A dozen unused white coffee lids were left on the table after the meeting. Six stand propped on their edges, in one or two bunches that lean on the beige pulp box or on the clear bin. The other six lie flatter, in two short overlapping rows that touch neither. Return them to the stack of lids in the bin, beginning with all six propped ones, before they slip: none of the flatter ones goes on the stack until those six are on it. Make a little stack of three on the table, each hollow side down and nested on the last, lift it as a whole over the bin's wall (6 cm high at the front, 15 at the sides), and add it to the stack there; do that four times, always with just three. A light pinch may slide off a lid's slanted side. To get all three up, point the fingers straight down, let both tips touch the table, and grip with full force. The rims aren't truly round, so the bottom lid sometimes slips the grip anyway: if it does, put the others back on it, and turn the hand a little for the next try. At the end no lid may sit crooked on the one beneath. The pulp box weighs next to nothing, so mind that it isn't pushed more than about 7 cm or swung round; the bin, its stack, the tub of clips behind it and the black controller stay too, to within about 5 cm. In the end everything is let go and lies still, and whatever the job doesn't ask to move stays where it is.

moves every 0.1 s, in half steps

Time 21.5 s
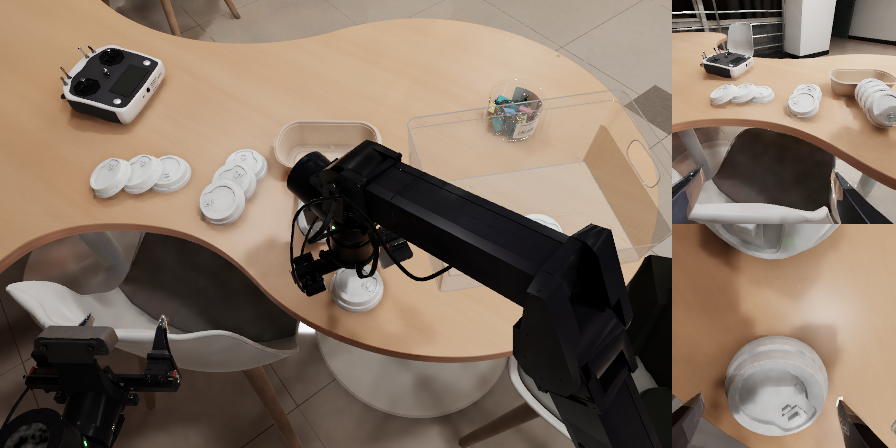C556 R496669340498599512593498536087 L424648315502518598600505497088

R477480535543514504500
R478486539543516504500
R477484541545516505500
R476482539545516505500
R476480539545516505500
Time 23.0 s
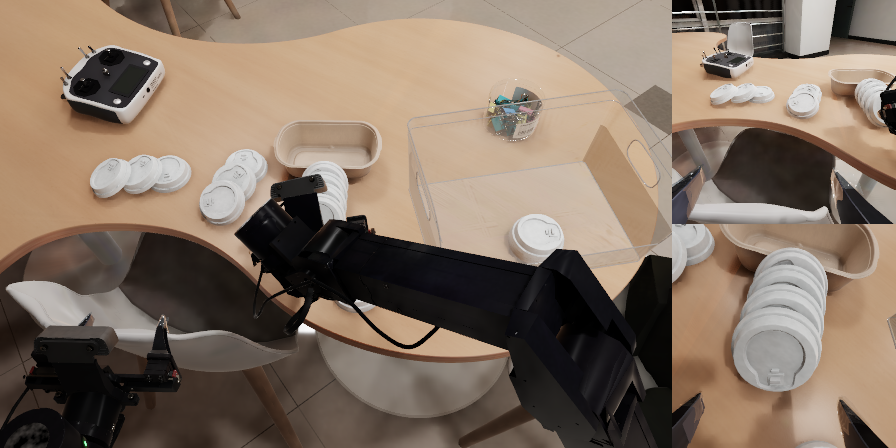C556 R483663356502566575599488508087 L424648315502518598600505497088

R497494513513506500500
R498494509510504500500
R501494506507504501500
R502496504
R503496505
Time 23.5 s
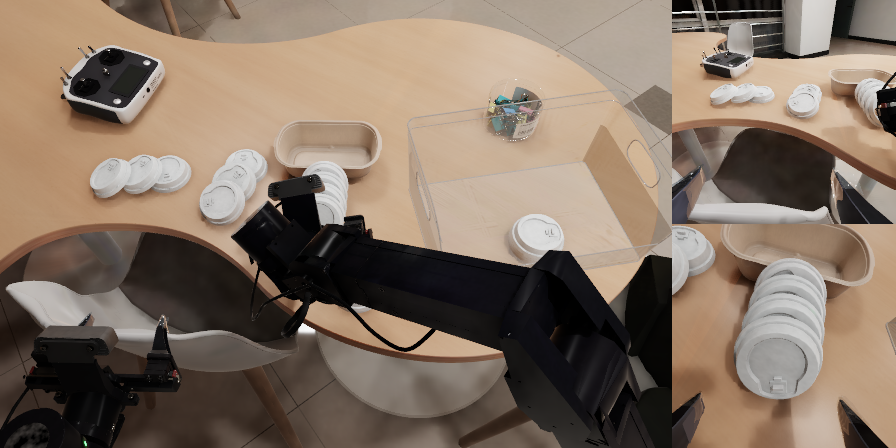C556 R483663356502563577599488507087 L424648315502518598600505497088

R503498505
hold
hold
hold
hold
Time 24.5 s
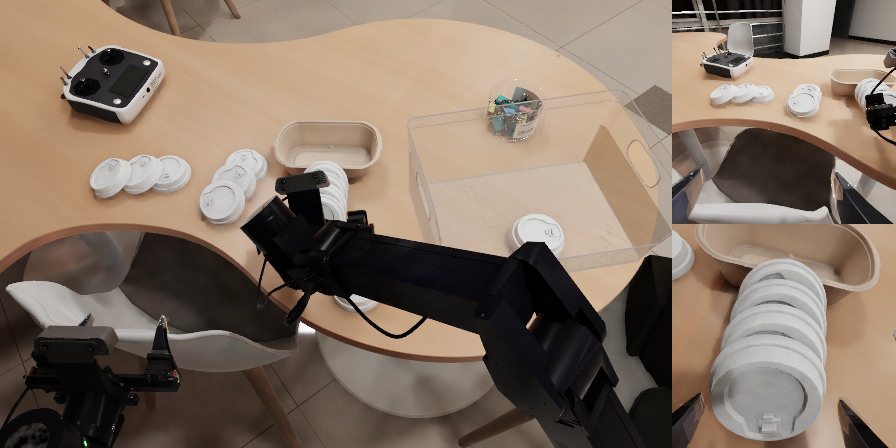C556 R484669364505562579599488503087 L424648315502518598600505497088

R494518529
R495508519
R495500509
R496498502500496500479
R494498501500496500479
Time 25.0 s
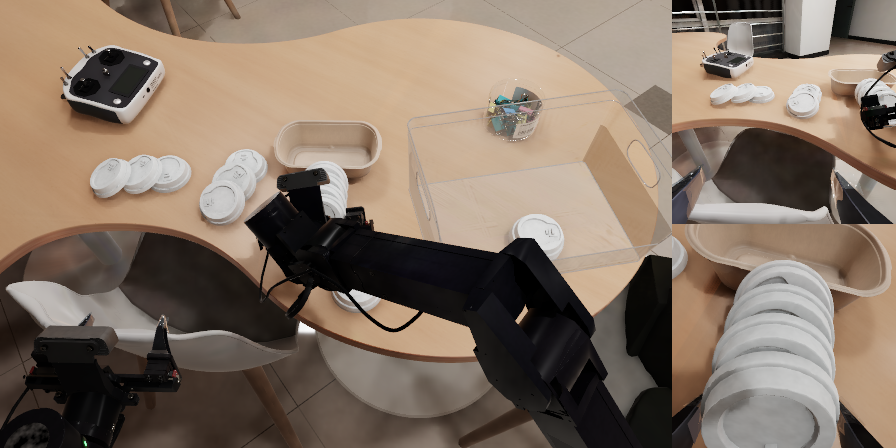C556 R484671367505561579599487504082 L424648315502518598600505497088

R494498501499498502485
R496498499499498502485
R496484489499498502486
R498468480
R501456467492500501490
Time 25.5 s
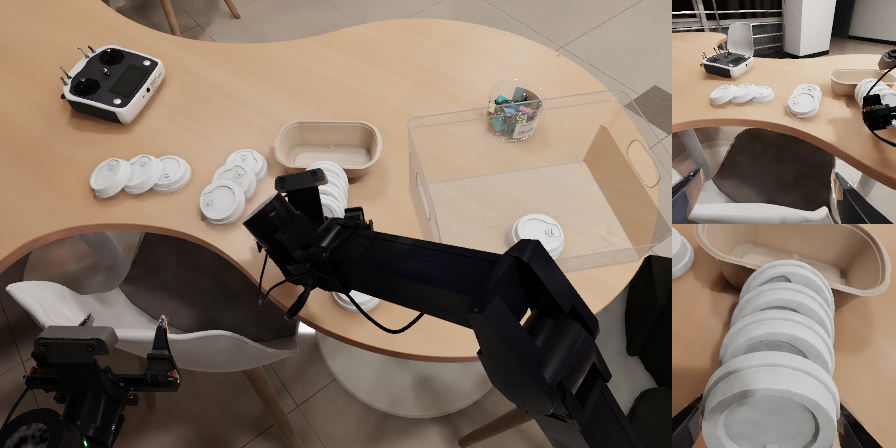C556 R483669365504562578599487505082 L424648315502518598600505497088

R505452463482500503490
R516468459469500503490
R524484455461502504490
R530496454456502503490
R532500454453502503490
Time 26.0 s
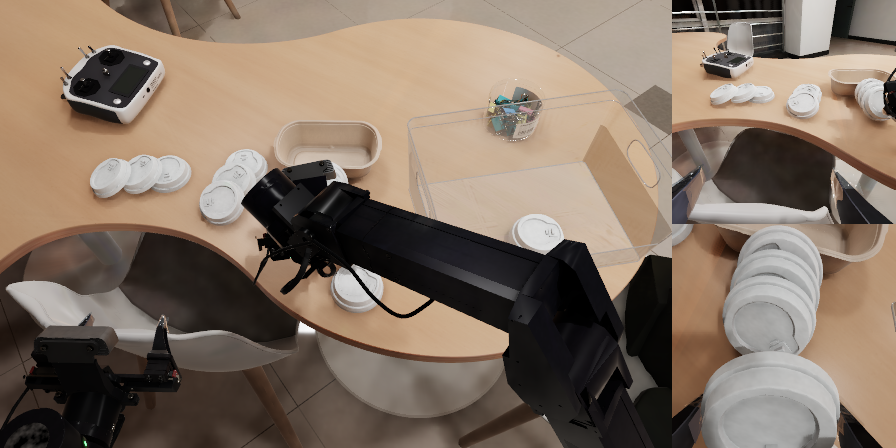C556 R487663356502581559599491508082 L424648315502518598600505497088

R530500454453502503490
R528500456455502502490
R528506453455500502490
R529514452453500500490
R527514455456502500490
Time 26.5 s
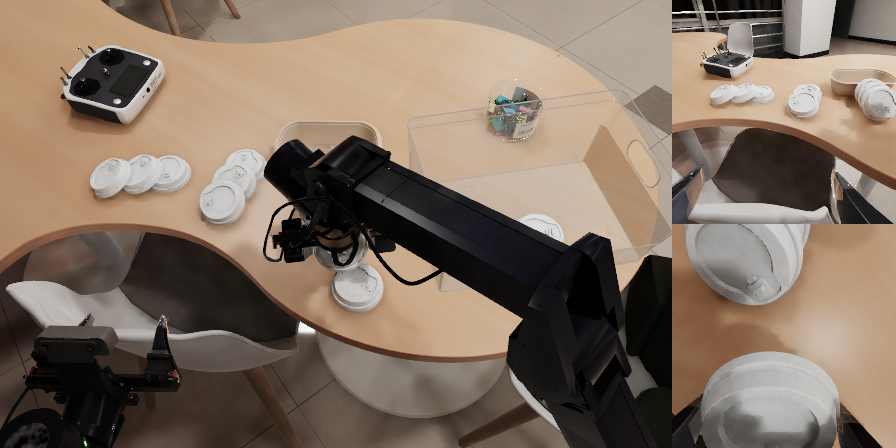C556 R492663348500596529600498509081 L424648315502518598600505497088

R523510459463502501490
R519508464469500500490
R513506475479500501490
R512506479484500500490
R511506480484500500490
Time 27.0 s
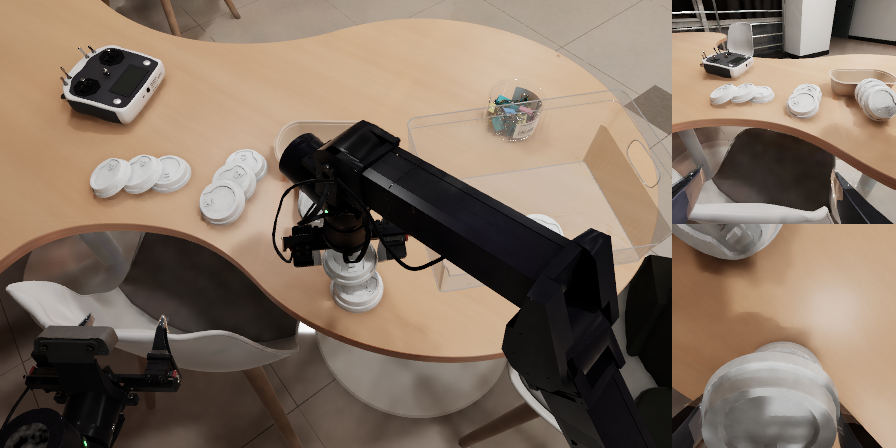C556 R495664342499599512600500507081 L424648315502518598600505497088

R512506479483500499490
R512506479483500499490
R512506479484500500490
R508504484489500501490
R507502488493500499490
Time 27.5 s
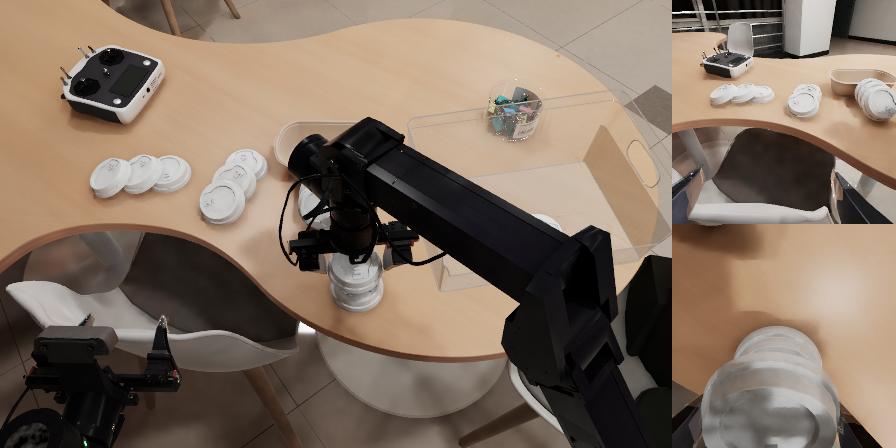C556 R497665340499600503600501507081 L424648315502518598600505497088

R505500491
R504498493
R504498493
R502498494
R501500496
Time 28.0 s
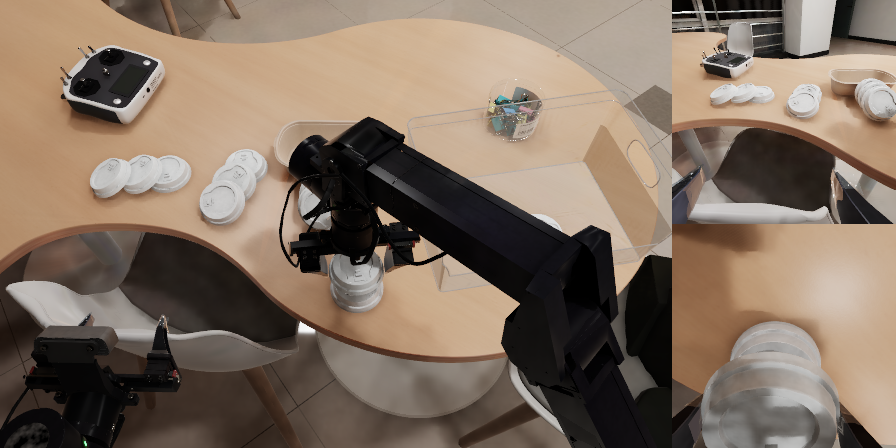C556 R497665339499600502600501507081 L424648315502518598600505497088

hold
hold
hold
R500516497
R500530497502498501490
R497536500
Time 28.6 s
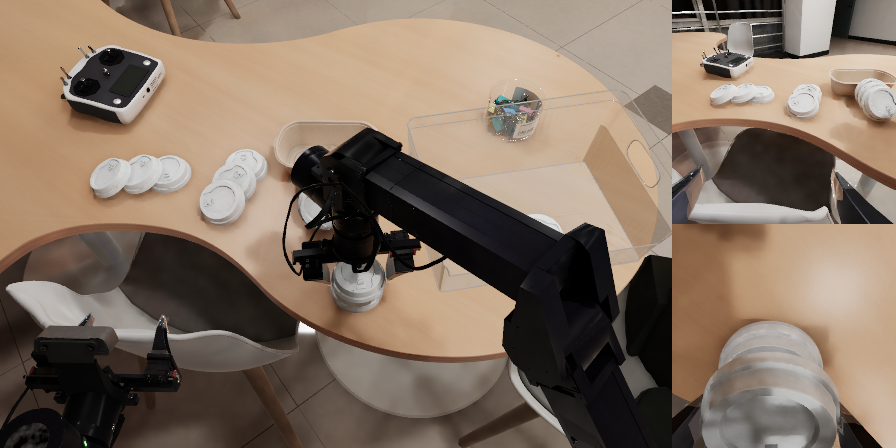C556 R498670338500600500600500507081 L424648315502518598600505497088

R493532505
R493526505
R495522503
R496508505
R497500503
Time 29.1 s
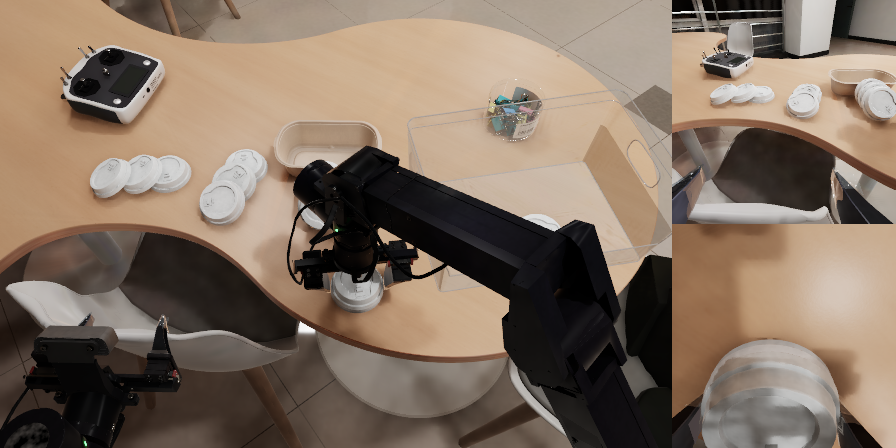C556 R498675338499600501600501508081 L424648315502518598600505497088

R499498502503500500514
R499498502503500500508
R499496502503500500506
R499496502
R499482502
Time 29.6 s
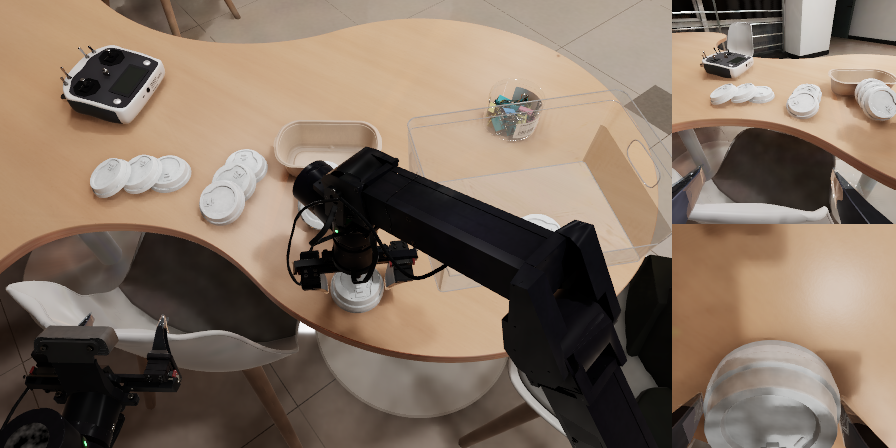C556 R497675338499600502600501508087 L424648315502518598600505497088

R499466502
R502452501500510500500
R504448498497520500500
R505456497496524499500
R505466497496526499500
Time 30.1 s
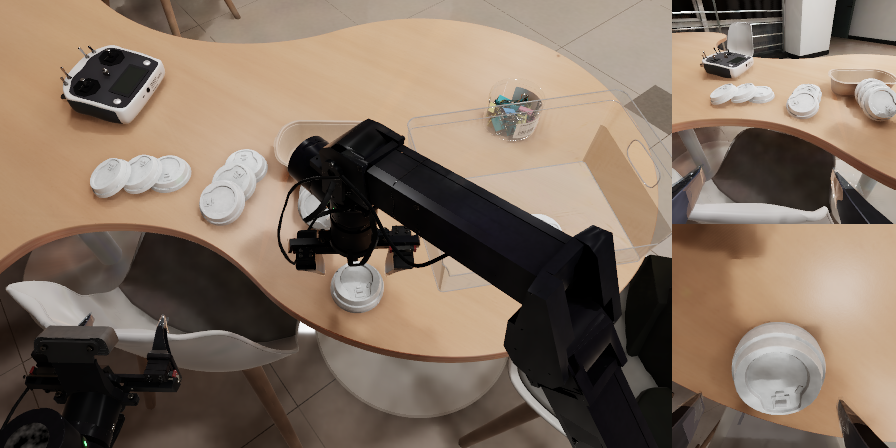C556 R497664339498600503600502498087 L424648315502518598600505497088

R505486497496516499500
R504504495496508499500
R503508497
R501508498
R500506500
R500506500
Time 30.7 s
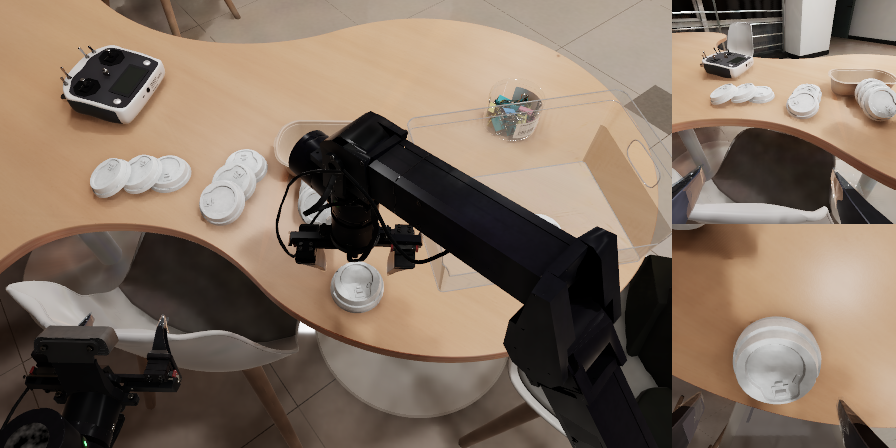C556 R497663338499600502600501493087 L424648315502518598600505497088

R500504500
hold
hold
hold
R500520500
R500538500
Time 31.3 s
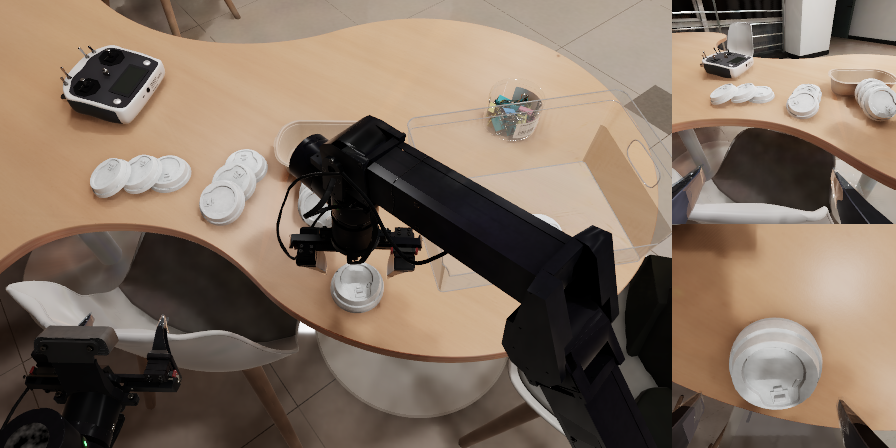C556 R498666338500600501600500493087 L424648315502518598600505497088

R499550502
R496550505
R496540505
R496530505
R496526505
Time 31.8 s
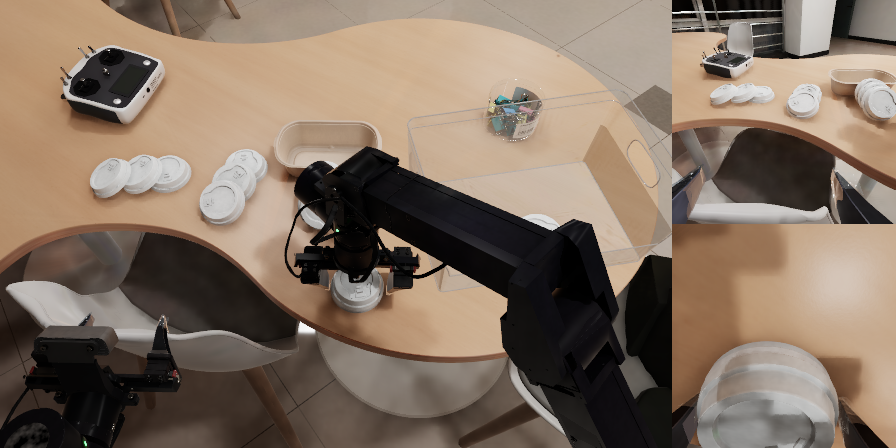C556 R498677338500600500600501493087 L424648315502518598600505497088

R496526505
R497516503
R497512503
R497512503
R497514503
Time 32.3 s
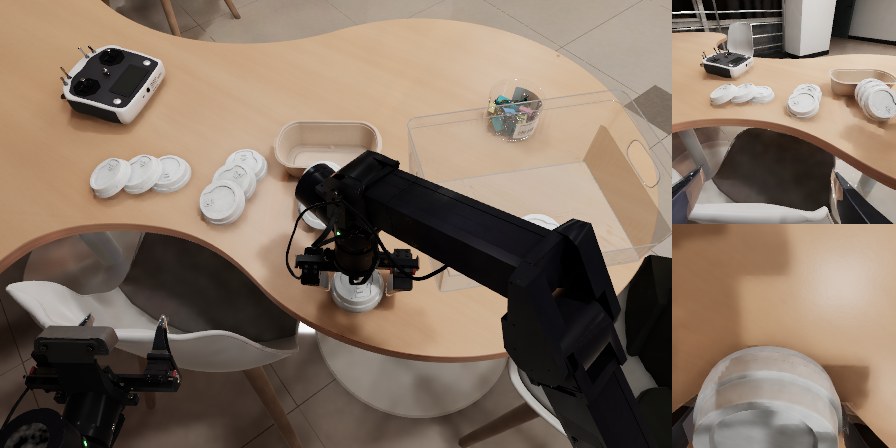C556 R498677338499600501600501492087 L424648315502518598600505497088

R497514503500500500479
R497514503500500500479
R495512503502500501485
R495512503500500503485
R495512503500498503485
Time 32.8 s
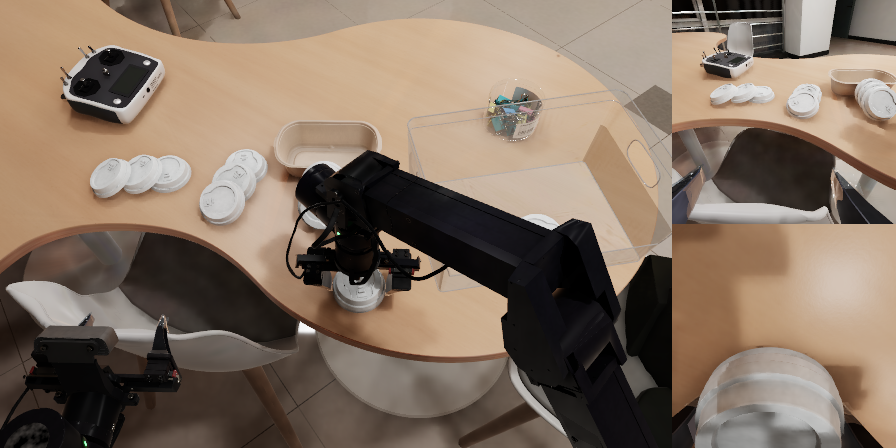C556 R498677338500600501600500491082 L424648315502518598600505497088

R493512502
R493498502
R495484503
R496464502
R501446498
R504438495
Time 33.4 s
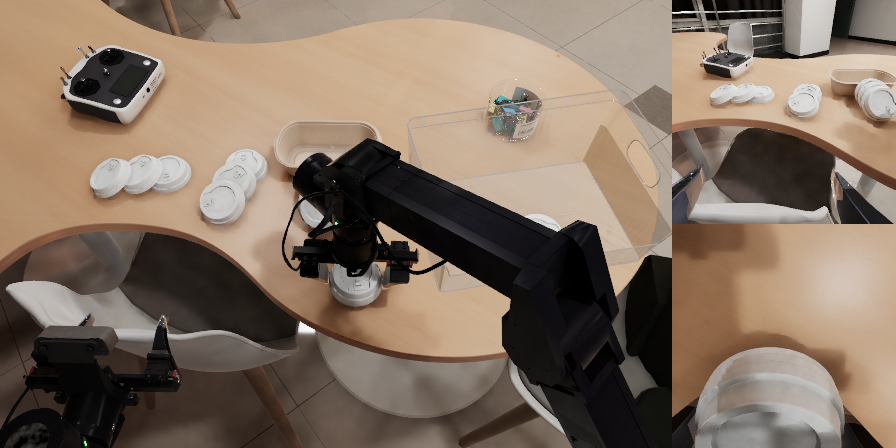C556 R497672339498600501600502492082 L424648315502518598600505497088

R505436494
R505454494
R505476494
R502490494
R500490497
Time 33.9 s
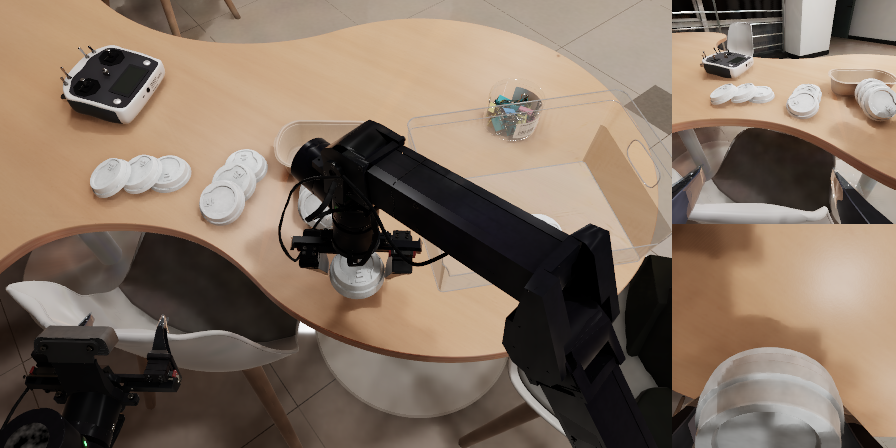C556 R498666338499600501600501492082 L424648315502518598600505497088

R500490497
R500490497
R500492500
R500494500
hold
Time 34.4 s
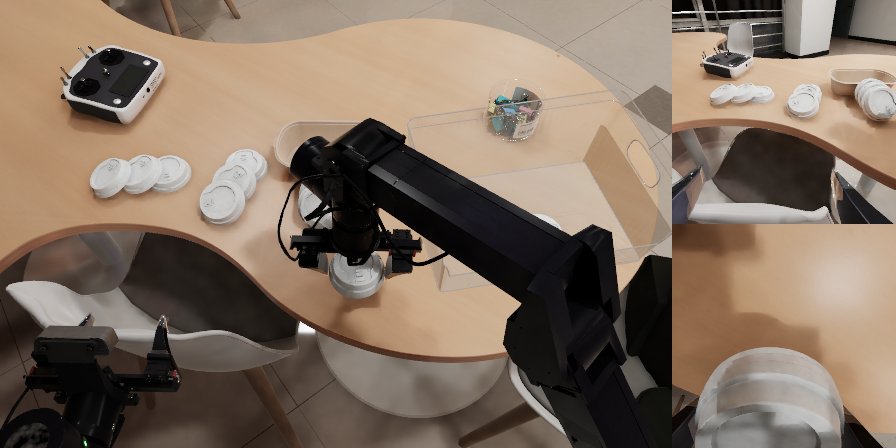C556 R497665338499600501600501492082 L424648315502518598600505497088

hold
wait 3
R506484489 L515502513
R512466479503502500490 L530504527496500499500
R520448470 L538498539497498497500
R525442466503502503490 L543490545501496496500
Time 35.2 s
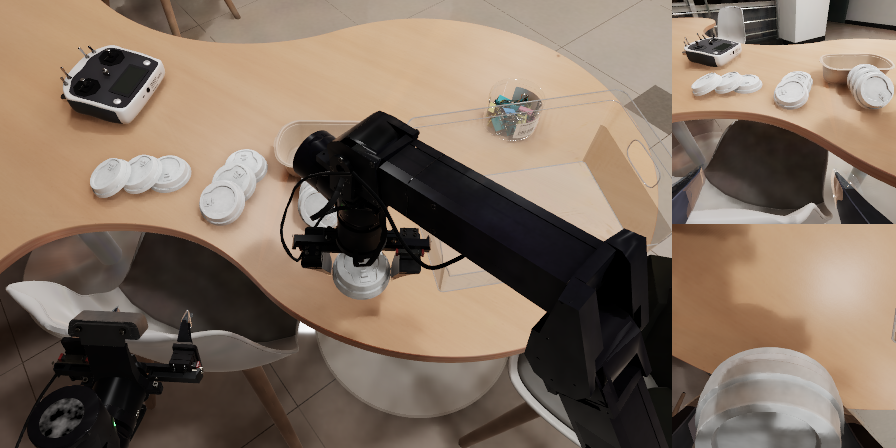C556 R500657334498600503600503493082 L431652319505525597600505494088

R532444467 L548482549504496495500
R535446469502504501490 L548482549502496494500
R543450476 L546486548499496494500
R549454481502504501490 L547492546499496494500
R559460491 L547498546497496495500
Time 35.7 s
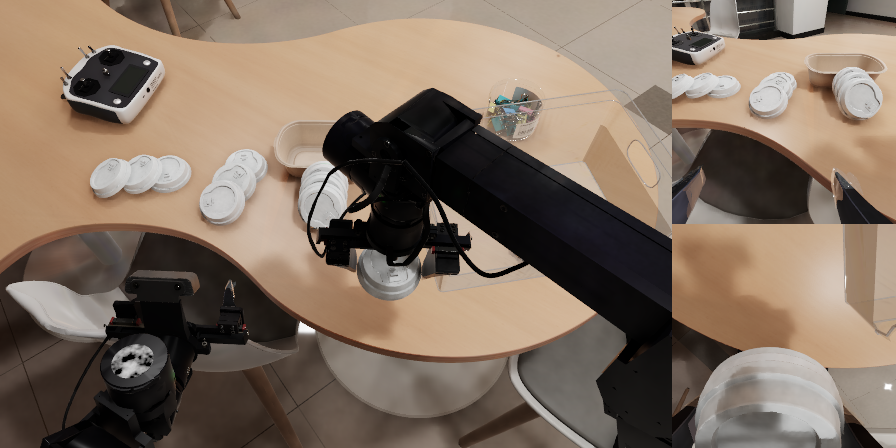C556 R509643327496600505599505491082 L444652331504530595600504494088

R562464499 L547500546497498495500
R568474509501502498490 L549502545495498496500
R570482513 L549504545493498496500
R570488519 L549506545493498496500
R571494524 L548512542491498498500
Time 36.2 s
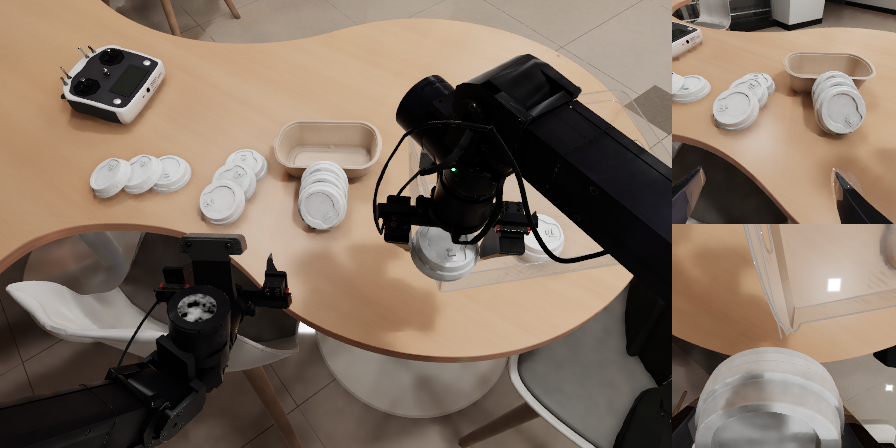C556 R526637330496600507599505489082 L457654342506535593600501493088

R570500529500500497490 L547516541490498500500
R567504529 L545514542491498498500
R564510532 L545516542491498498500
R566512536 L547516541490500500500
R562516538498500499490 L547518541490500500500
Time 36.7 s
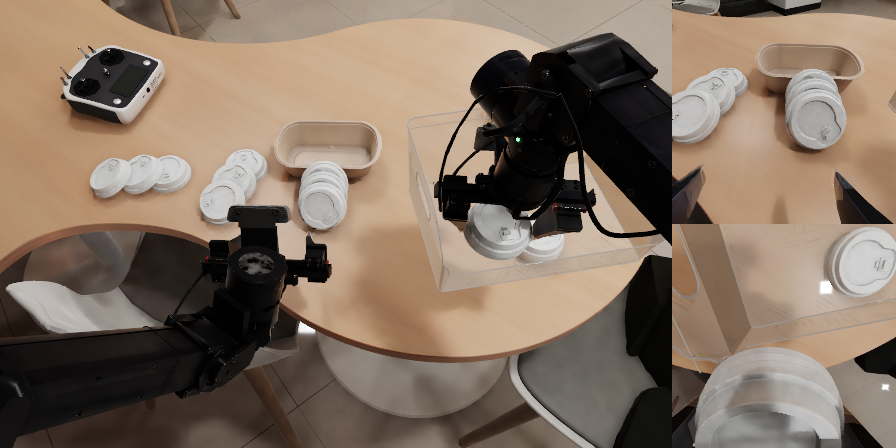C556 R543637338498600507599503487082 L469658353507542591600500493088

R560522541 L548518539490500500500
R557528544 L548520539490500500500
R557530544498498499490 L548520539491500498500
R554534544 L542520534493500499500
R554536544497500500490 L538518529493500499500
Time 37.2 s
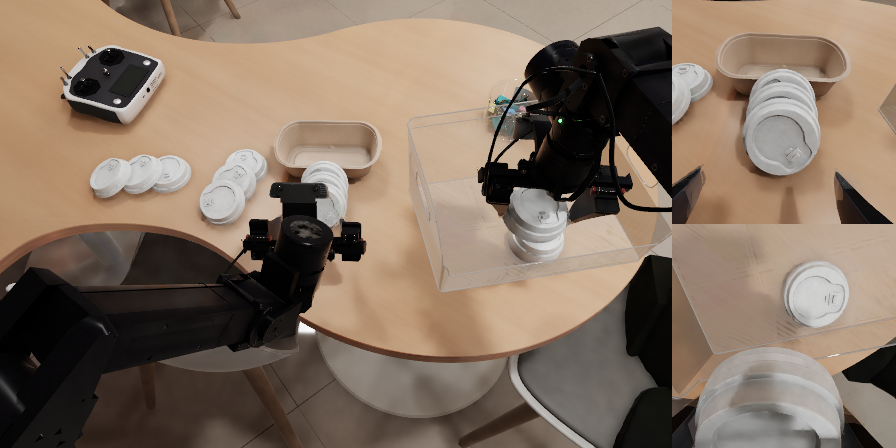C556 R558642347499600505599502487082 L481663362507548588600498492088

R549542545496500499490 L520510516
R544546541 L505504504
R527534527
R519532524
R515536523497500500490
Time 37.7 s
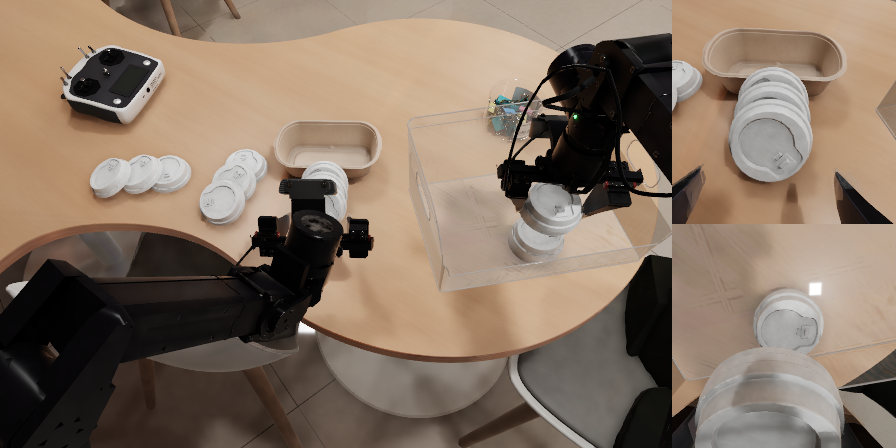C556 R565650353500600504599501487082 L483664363508549587600498492088

R515540523
R514534517
R510526513
R505528509499500502490
R504528508
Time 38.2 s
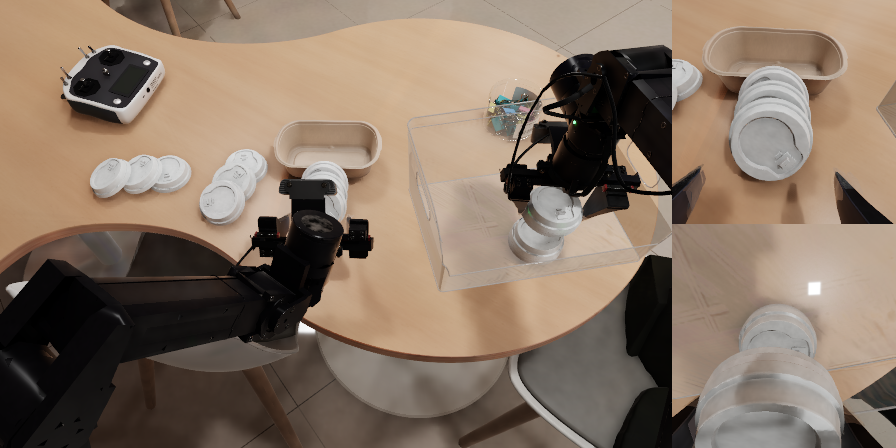C556 R568655356500600503599500487082 L482664363507549587600498492088

R501526508
R502526507496500502490
R501526506
R501522506
R501514506
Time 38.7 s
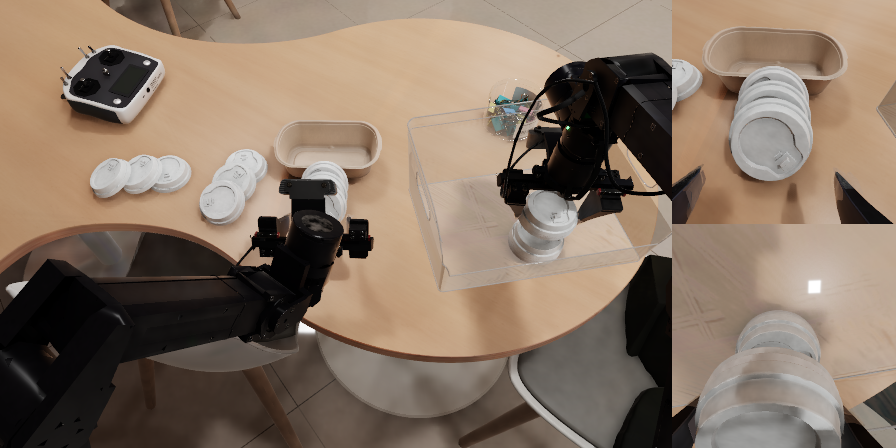C556 R568659357500600501599500488082 L483664363507549587600498492088

R500512503
R499510502
R499510502
R502510501
R502510501
R500508500
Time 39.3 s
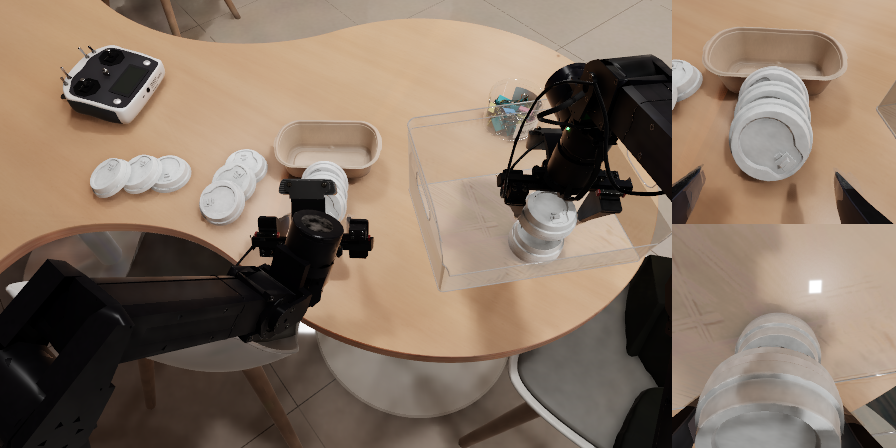C556 R568660357500600501599501487082 L483664363507549587600498492088

R500506500
hold
hold
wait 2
R501516498 L502508517
R501532498 L502516533
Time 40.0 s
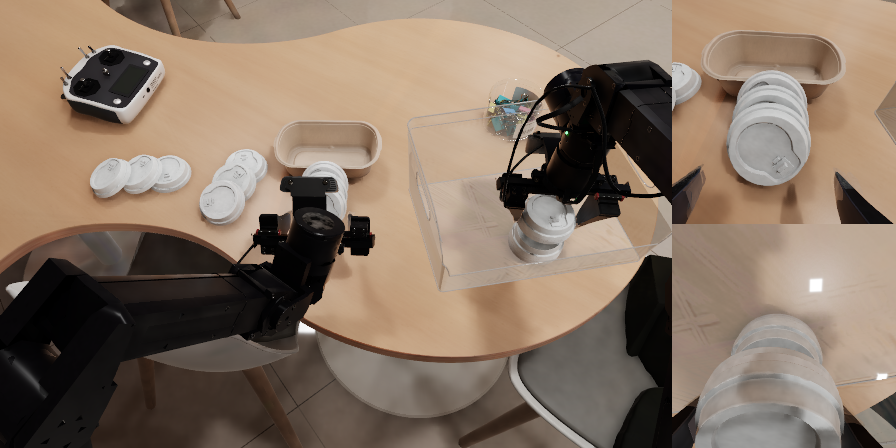C556 R568662357499600500599501487082 L483664365507549587600498493088

R500538500 L504526542
R500538503 L503530544500502497500
R500534503 L508526538
R499528504 L509522530
R501514506 L507514516
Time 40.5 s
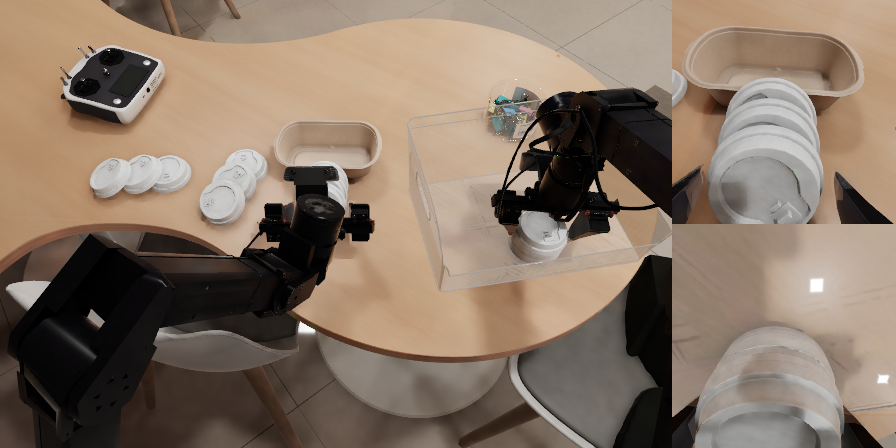C556 R568671357499600500599501487082 L483669374507549587600496494088

R500504503 L505508507
R500500500500500500514 L503506503500504500478
R500500500500500500507 L504506501500504500478
R500500500500500500505 L504506501499504502487
L503506500499502502488
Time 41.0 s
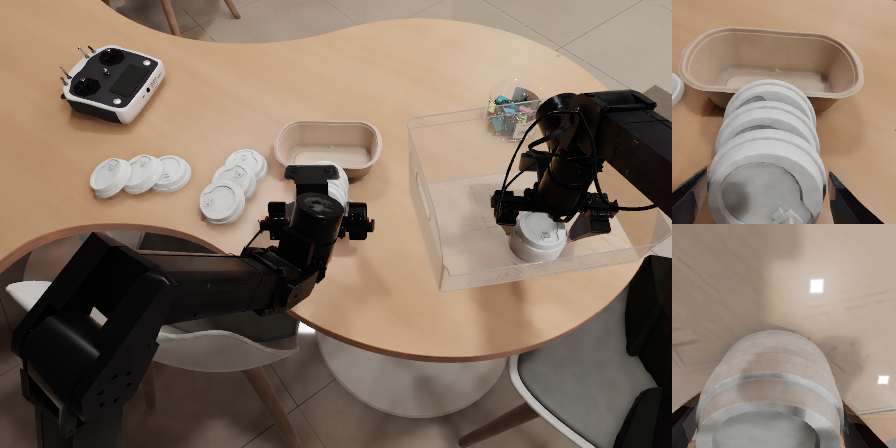C556 R568671357499600501599501487087 L484669374508548587600496493079

R500480500 L500490490499502502488
R500460500 L499474479
R501438498 L500468469492500501490
R501424496 L504468467486500501490
R501430493 L501480470483500502490
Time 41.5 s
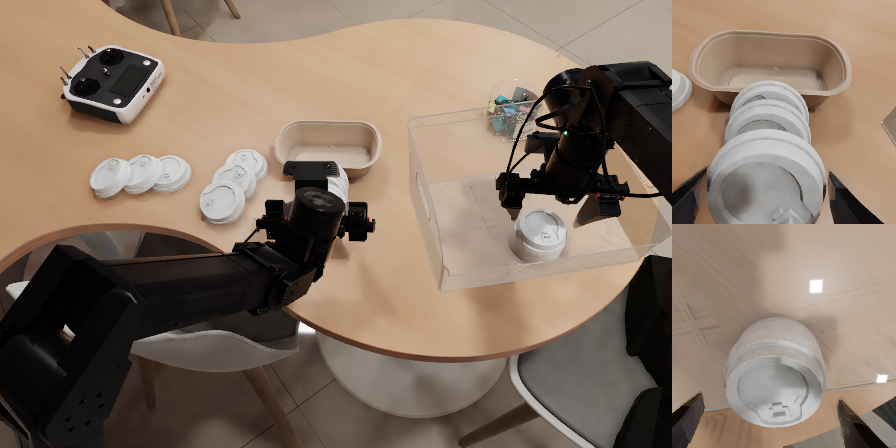C556 R568660358499600501599501487087 L484664370508553584600497492079

R499440492 L507494467472500503490
R499446492 L514504457462500502490
R499466494 L518510450456500503490
R501488493 L516514449455500505490
R501500496 L512516450454500506490
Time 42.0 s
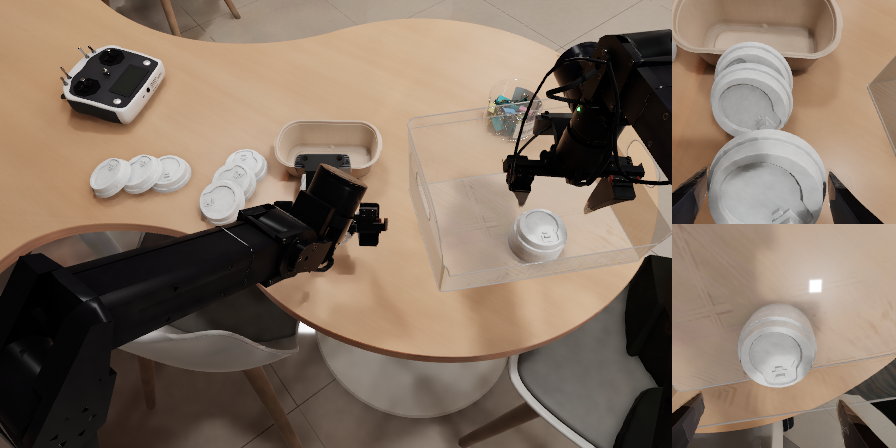C556 R568652357499600501599501487087 L488663362508575566600497492079

L512522450451500506490
L510524446451500506490
L510520446451500506490
L509516448455500507490
L505514453462500505490
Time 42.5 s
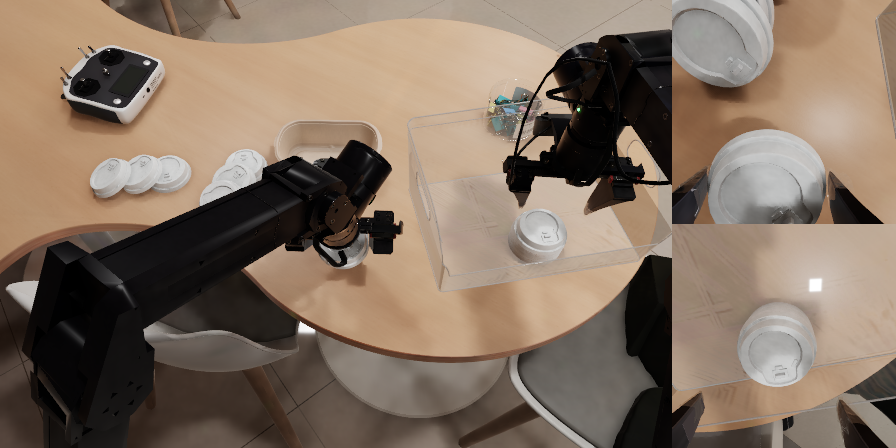C556 R568652357499600501599501487087 L492666353506593537600497493079

L503512458468498505490
L501508470478498505490
L500508474483500505490
L502506476485500503490
L502504476485500503490
